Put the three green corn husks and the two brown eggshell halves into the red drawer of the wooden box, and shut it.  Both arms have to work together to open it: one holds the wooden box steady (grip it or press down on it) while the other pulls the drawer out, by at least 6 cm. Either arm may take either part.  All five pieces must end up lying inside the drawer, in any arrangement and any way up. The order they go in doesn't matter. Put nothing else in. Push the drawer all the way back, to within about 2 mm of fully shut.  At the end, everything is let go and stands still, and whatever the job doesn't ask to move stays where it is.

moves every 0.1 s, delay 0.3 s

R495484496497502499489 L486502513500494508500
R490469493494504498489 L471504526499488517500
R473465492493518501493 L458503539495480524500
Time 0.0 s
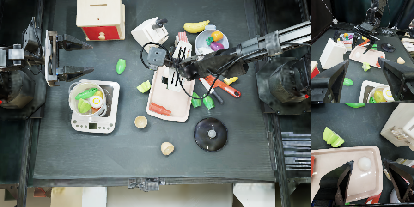C577 R507688325458585533526477594062 L457650317597520511514488402063

R460469493493530505500 L453500545491475527500
R457484495494537505500 L453500544487470526500
R457492496495537504500 L456499540484467523500
R459497503496538505500 L459498538484465520500
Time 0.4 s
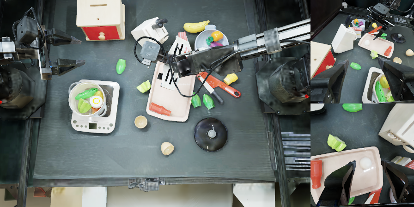C577 R504682324465588533538481591052 L446654325588542523531488406063

R461499507497538505500 L460498538486463519500
R463501511498539506500 L461499537488461518500
R464502515498539506500 L462498535490460516500
R466505520498539507500 L463498535494459515500
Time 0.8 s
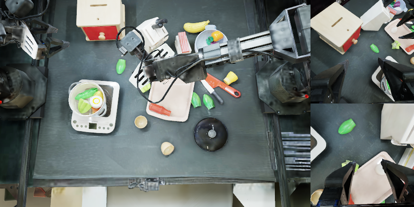C577 R491682323480589541575487564052 L430655337558571540569483429063

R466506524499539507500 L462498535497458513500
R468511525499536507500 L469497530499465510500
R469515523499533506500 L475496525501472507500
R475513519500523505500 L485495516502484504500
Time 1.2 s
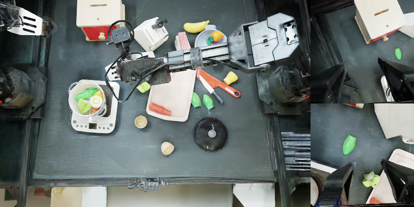C577 R479687327497590544597492523052 L416657348520585549596493473063

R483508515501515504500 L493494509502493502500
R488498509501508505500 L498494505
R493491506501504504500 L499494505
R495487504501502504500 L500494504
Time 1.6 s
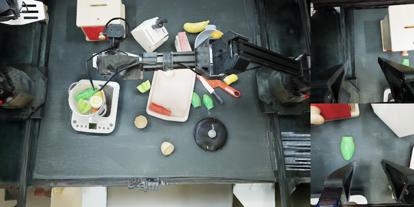C577 R471695333509590542599495490052 L408657354498586550600501502063

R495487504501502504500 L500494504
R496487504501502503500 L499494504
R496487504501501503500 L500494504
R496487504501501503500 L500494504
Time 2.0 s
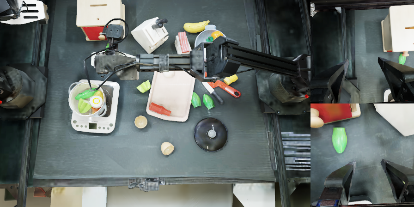C577 R469698334510590542599496485052 L408657354497586550600502502063

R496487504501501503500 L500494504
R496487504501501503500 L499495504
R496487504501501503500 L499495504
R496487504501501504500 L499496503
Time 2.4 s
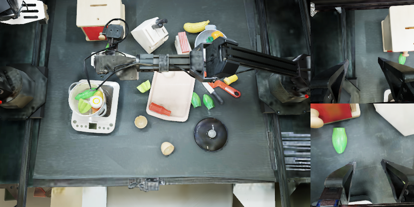C577 R469698334511590542599496485052 L408657354497586550600502502063

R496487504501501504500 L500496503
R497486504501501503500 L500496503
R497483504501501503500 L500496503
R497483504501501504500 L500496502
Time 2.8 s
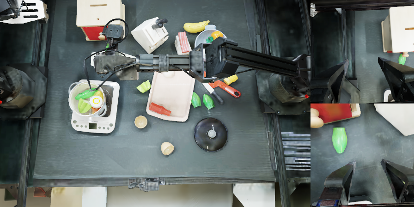C577 R469699334510590542599496485052 L408657354497586551600502503063

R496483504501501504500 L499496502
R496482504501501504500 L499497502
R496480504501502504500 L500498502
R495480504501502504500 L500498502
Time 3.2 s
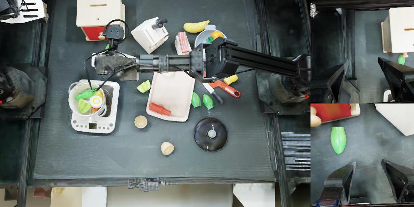C577 R469700334511590542599495485052 L408656354497586551600502503063

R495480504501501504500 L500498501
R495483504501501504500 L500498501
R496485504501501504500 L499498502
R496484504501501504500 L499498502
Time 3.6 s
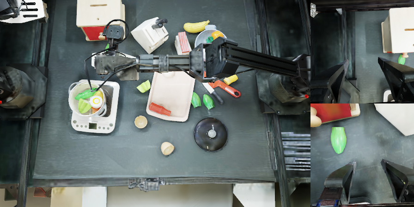C577 R469699334511590542599495485052 L408656354497586551600502503063

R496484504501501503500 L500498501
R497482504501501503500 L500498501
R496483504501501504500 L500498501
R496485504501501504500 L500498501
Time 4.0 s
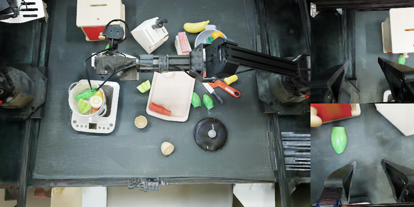C577 R469699334511590542599495485052 L408656354497586551600502504063

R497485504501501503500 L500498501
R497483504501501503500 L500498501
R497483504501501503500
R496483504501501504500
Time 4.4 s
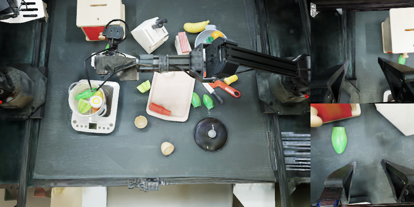C577 R469699334510590542599496485052 L408656354497586551600502504063

R496483504501501504500
R496483504501501504500
R496482504501501504500
R496482504501501504500
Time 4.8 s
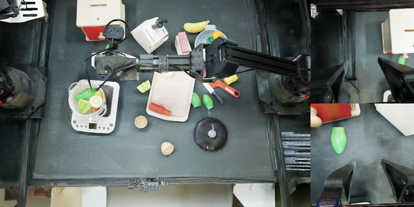C577 R469699334511590542599495485052 L408656355497586551600502504063

R497482504501501503500
R497481504501502504500
R496481504501502504500
R496481504501501504500
R495481504501501504500
R492480516505499512460
R488477528509496519460
R484472537511494525467
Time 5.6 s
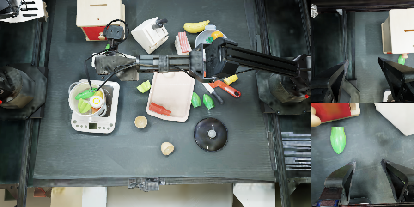C577 R469700334511590542599495485052 L408656355497586551600502504063

R485471541512494527487
R487473537511494524500
R488474532510494521500
R491476519507496513500
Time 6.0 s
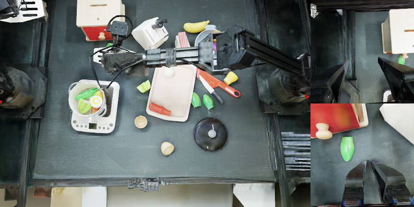C577 R467699339496588548599510489008 L408656355497586551600502504063

R494478510504498508500
R496478504503500505500
R496478503502500504500
R495479502501500504500
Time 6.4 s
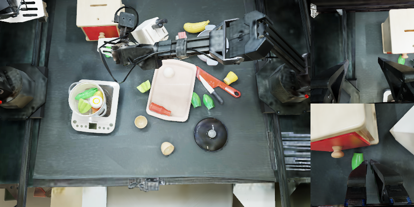C577 R464698350475580555595532497003 L408656355497586551600502504063

R496479503501500504500
R495479502501500504500
R496479502501500504500
R496479502501500504500
R495479502501500504500
R496480502501500504500
R496480502501500504500
R496479503502500504500
R496479503502500504500
R495478502501500504500
R495478502501500504500
